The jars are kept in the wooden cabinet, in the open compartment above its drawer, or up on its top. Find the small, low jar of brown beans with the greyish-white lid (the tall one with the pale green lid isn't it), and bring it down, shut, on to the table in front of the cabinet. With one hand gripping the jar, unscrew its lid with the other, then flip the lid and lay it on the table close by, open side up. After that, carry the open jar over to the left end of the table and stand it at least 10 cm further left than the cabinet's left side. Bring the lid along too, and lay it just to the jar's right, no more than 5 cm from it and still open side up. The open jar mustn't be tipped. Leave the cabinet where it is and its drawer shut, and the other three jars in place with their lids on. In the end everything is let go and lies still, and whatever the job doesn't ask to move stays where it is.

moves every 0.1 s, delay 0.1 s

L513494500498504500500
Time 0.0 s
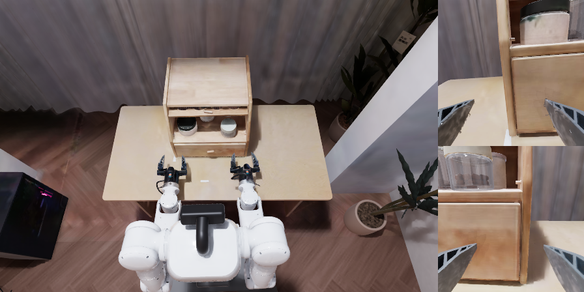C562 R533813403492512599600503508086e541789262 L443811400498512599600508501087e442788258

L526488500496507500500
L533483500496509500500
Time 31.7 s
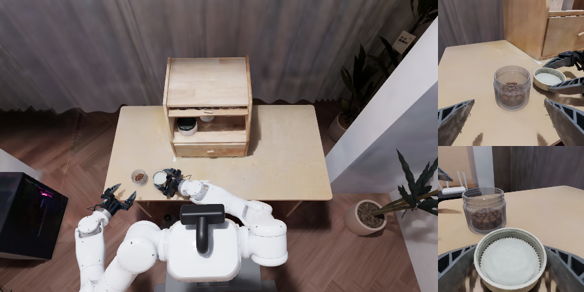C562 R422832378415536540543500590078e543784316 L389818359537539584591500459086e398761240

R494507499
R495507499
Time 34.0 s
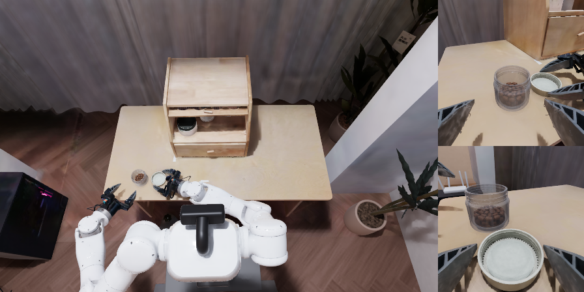C562 R423833377415536539542500591085e544784316 L389818359537539584591500459086e398761240

R528472485
R524470487
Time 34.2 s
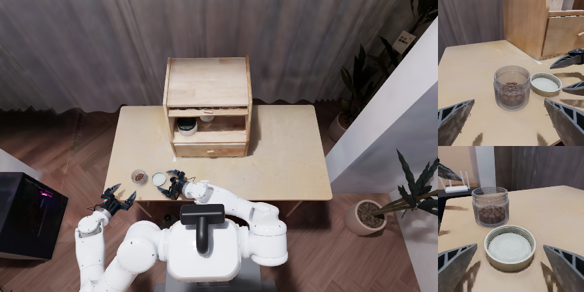C562 R431827373415536539542500591085e554784314 L389818359537539584591500459086e398761240

R519472489
R510483494
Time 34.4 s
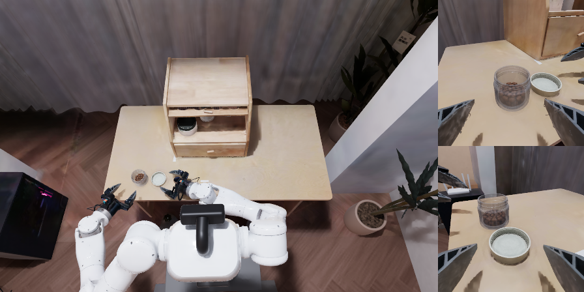C562 R435821371415536539542500591085e559783312 L389818359537539584591500459086e398761240

R503494499
hold
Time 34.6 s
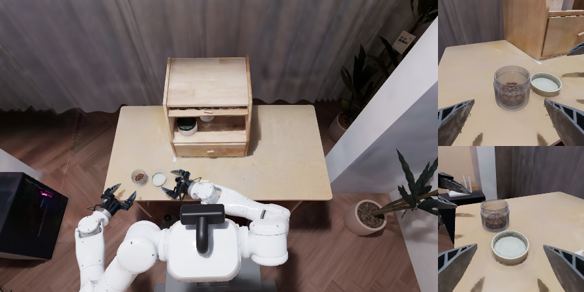C562 R435820370415535539541500591085e561783312 L389818359537539584591500459086e398761240

hold
hold
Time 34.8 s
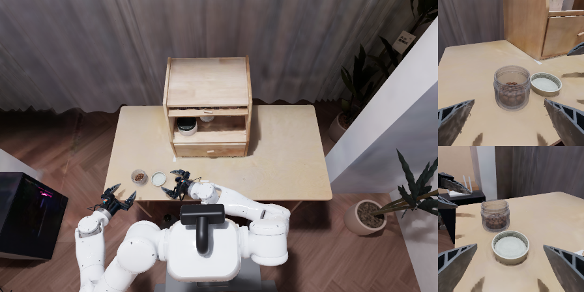C562 R435820370415535539541500591085e561783312 L389818359537539584591500459086e398761240

hold
hold
